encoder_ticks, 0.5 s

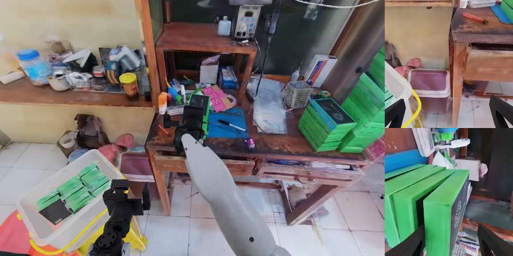R joints -18 3 33 97 102 -39 53, 679 38 145, 92 -11 -37, 37 -5 93, 57. L joints -30 4 3 -126 4 26 0, 453 249 26, 94 0 -34, 0 -100 0, 89. Torso joints -345. Base. Camera 158 58 629, 68 -1 -73, -1 -100 1
1840,2079,2427,3152,3213,1603,2646,57,1706,2091,2081,610,2098,2344,2047,89,-345,0,0,2048

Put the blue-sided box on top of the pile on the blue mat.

1861,2052,2424,3225,3230,1612,2698,57,1706,2091,2081,610,2098,2344,2047,89,-345,0,0,2048
